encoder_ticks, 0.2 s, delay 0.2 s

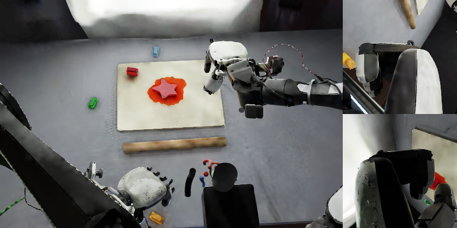R joints -26 -77 57 92 53 -126, 470 -45 84, 13 74 -66, -98 20 2, 43, tips 43 107 70, 44 39 76, 27 74 5, 42 71 -8, 54 69 -23. L joints 93 -56 20 -6 -68 90, 111 114 54, -23 -21 -95, 82 -56 -7, 60, tips 0 -112 82, -1 -27 83, 20 -69 19, 39 -66 14, 58 -65 9. Camera -102 93 1013, 45 -3 -89, -7 -100 0
1752,1173,2700,3095,2646,619,43,43,107,70,44,39,76,27,74,5,42,71,-8,54,69,-23,3111,1415,2278,1978,1269,3067,60,0,-112,82,-1,-27,83,20,-69,19,39,-66,14,58,-65,9

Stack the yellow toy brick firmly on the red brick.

1685,1338,2627,3001,2549,707,49,43,106,70,44,39,76,27,74,5,42,71,-8,54,69,-23,3111,1415,2278,1978,1269,3067,65,1,-112,82,-1,-28,83,20,-69,19,39,-66,14,58,-65,9
